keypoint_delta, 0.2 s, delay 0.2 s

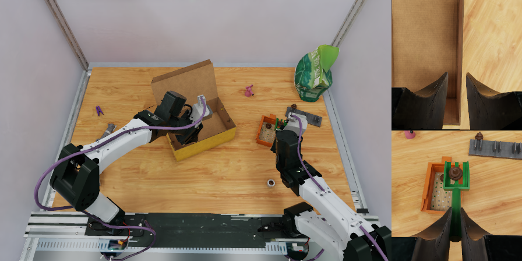R 300 829 450, 24 39 89, 96 3 -27, 13. L -14 823 450, 66 71 26, 41 -5 -91, 23. Camera 956, -1 87 50, 100 1 0

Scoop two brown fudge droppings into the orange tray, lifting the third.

R460506480529510489503509493 L500500500502500496498500504
